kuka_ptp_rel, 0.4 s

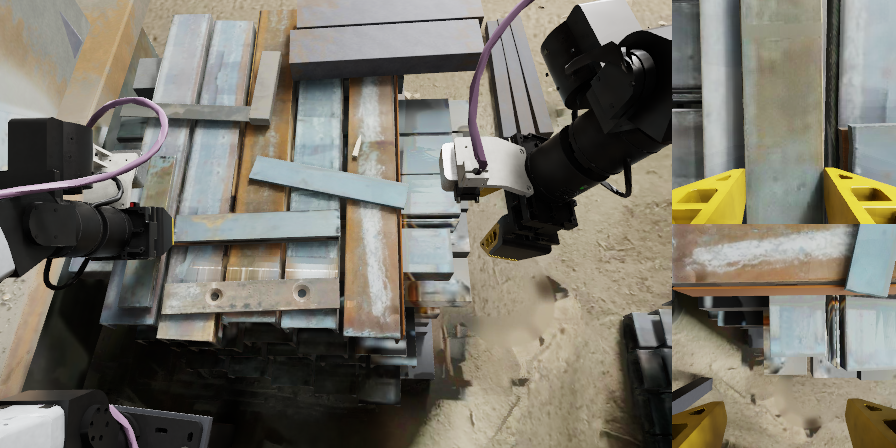R joints 17 96 71 -60 -24 -77, 278 -124 99, -6 41 -91, 100 9 -2, 61. L joints 7 73 31 -26 1 0, 253 307 25, 37 3 -93, 11 -99 1, 39. Camera 52 -2 554, 41 9 -91, 11 -99 -5

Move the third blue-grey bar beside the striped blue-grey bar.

R: GRIP(62.1)
L: PTP_REL {A1 0.17, A2 0.78, A3 -1.50, A4 1.36, A5 -0.18, A6 0.22}
L: GRIP(0.0)
